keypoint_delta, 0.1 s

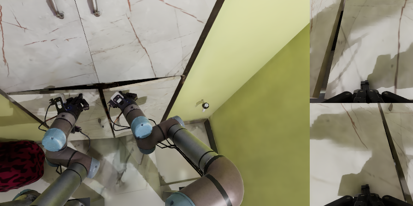R -67 1001 435, -34 59 73, -91 -1 -42, 0. L -256 992 409, 10 55 83, -99 2 11, 0. Camera 1999, 10 93 36, 99 -10 0

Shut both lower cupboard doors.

R495500505500496503500496504 L503501507494496502503496501
